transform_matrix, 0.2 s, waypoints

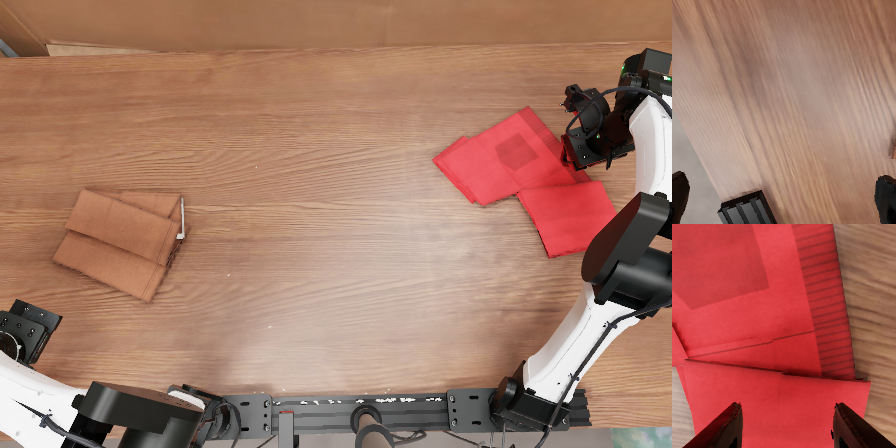R 433 -415 107, 15 -3 -99, 26 -96 7, 40. L 97 489 169, 6 16 -99, 93 -36 0, 90. Camera 35 36 906, 33 0 -94, -2 -100 0
right matrix: 0.953 0.264 0.151 0.433 0.272 -0.962 -0.033 -0.415 0.137 0.073 -0.988 0.107; gripper: 0.040
left matrix: 0.358 0.931 0.064 0.097 0.918 -0.364 0.157 0.489 0.169 0.002 -0.986 0.169; gripper: 0.090

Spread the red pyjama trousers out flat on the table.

right matrix: 0.966 -0.183 0.185 0.479 -0.164 -0.980 -0.112 -0.401 0.202 0.078 -0.976 0.089; gripper: 0.041
left matrix: 0.359 0.931 0.064 0.097 0.918 -0.364 0.157 0.489 0.169 0.002 -0.986 0.169
